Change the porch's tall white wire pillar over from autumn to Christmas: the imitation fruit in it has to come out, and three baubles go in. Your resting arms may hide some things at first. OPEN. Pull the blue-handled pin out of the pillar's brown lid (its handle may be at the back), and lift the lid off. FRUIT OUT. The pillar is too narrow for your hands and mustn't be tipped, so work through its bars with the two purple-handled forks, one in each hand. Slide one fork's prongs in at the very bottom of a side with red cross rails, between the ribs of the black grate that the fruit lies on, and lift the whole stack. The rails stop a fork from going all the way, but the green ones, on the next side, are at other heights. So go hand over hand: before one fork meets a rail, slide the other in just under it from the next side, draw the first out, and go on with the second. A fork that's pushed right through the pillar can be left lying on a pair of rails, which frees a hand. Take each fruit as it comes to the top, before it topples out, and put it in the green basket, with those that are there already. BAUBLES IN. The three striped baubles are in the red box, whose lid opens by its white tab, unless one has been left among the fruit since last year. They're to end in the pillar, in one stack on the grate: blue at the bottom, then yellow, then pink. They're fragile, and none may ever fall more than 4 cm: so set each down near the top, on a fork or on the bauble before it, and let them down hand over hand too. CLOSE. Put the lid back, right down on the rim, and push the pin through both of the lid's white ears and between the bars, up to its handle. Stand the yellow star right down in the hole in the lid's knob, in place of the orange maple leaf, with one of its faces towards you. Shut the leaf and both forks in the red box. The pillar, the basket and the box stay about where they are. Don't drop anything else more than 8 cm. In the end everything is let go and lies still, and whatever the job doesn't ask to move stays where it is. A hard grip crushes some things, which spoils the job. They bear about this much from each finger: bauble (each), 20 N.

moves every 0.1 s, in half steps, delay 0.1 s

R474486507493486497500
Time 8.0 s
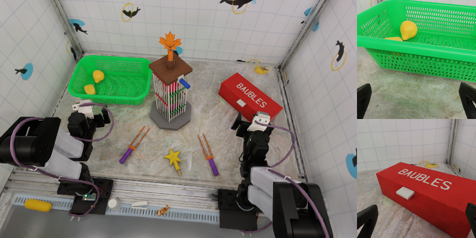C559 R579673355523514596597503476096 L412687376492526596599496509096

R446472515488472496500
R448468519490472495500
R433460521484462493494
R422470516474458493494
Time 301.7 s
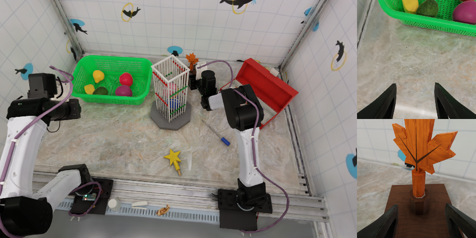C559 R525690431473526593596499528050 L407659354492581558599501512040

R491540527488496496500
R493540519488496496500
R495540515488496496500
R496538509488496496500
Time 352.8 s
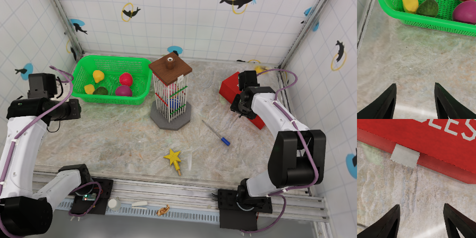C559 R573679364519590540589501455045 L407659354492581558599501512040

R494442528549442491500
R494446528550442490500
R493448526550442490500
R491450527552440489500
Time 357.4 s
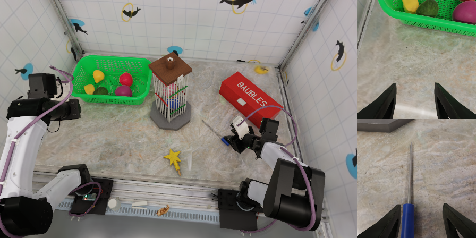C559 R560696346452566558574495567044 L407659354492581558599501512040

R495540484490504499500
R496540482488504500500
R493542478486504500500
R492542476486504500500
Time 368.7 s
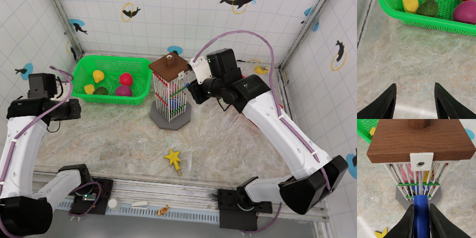C559 R514635360452567557577500564015 L407659354492581558599501512040

R490502511
R490504511
R490504511
R490504511
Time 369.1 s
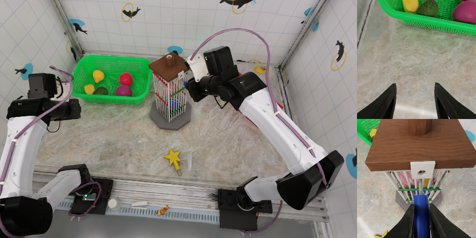C559 R513635362452567557577500564015 L407659354492581558599501512040

R490504511499498498500
R488506510
R490504506
R492504505
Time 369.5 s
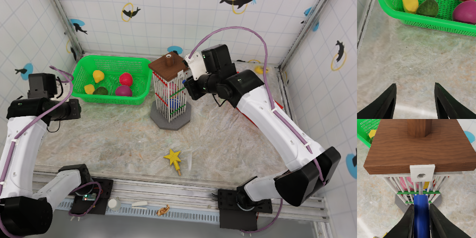C559 R512635363453567557577500564015 L407659354492581558599501512040

R492504505
R492504505
R492504505
R492506505
R492504505
R496502500
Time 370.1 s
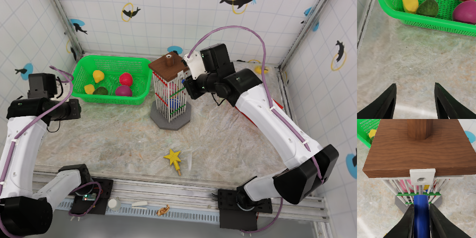C559 R511635364453567557577500564015 L407659354492581558599501512040

R501500494
R502500496
R502500496
R502500496
R502500496
R502500496
R502500496
R502500496
R502500496
R500500500
R496498505
R493500507
R490500511
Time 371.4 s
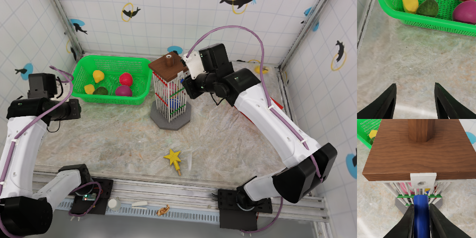C559 R510635365452567557576500564015 L407659354492581558599501512040

R492506510
R494508509
R494506506
R497506507
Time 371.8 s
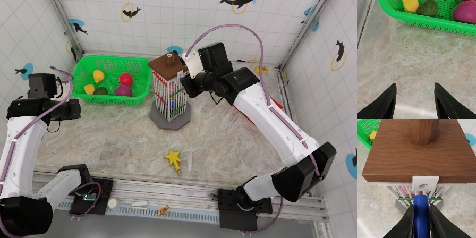C559 R509634365452567557576500565015 L407659354492581558599501512040

R497506507
R497506507
R496506505
R498504504
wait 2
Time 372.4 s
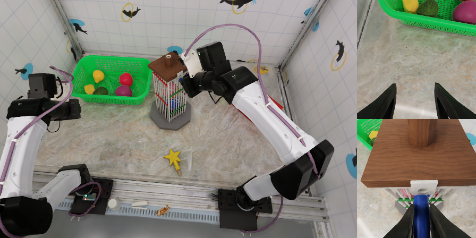C559 R509635366452567556576500565015 L407659354492581558599501512040

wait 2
R505502492
R510502486
R515502479
R519504474
R527504464
R533506458
R537508453497500499500
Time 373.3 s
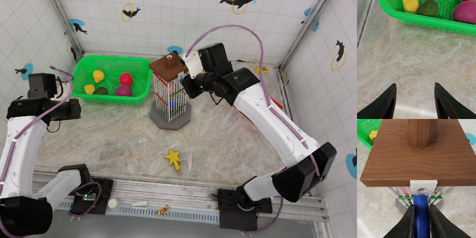C559 R510635364452567557576499565015 L407659354492581558599501512040

R537510451
R538512448
R539514449494496499500
R537514451494496499500
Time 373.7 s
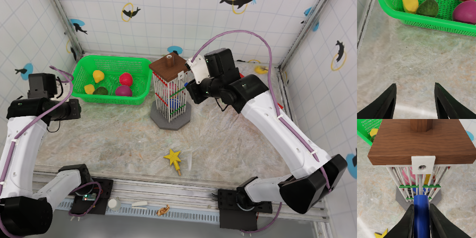C559 R514634359453567558577499564015 L407659354492581558599501512040

R536514449496496500500
R534516448496496500500
R535516447496496500500
R534516448494496499500
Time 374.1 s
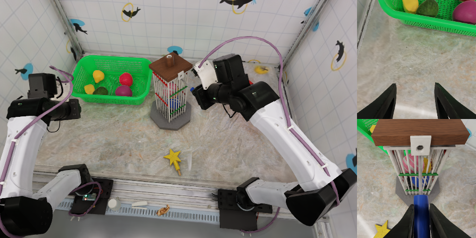C559 R519634354453567558577499564015 L407659354492581558599501512040

R532516449496494500500
R532516449494494501500
R532516449494494501500
R530516453496496500500
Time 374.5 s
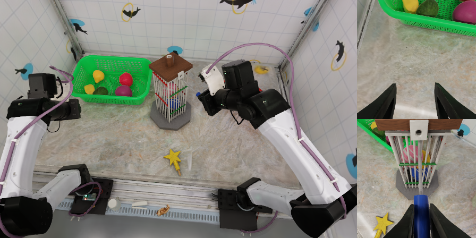C559 R523634349453567558577499564015 L407659354492581558599501512040

R525516456498496501500
R523516462499498503500
R519516467
R518516468499498503500
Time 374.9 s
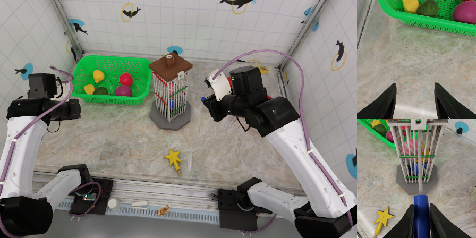C559 R527634344453566558577498564015 L407659354492581558599501512040

R516518469
R516520469500498504500
R516520469
R512522474
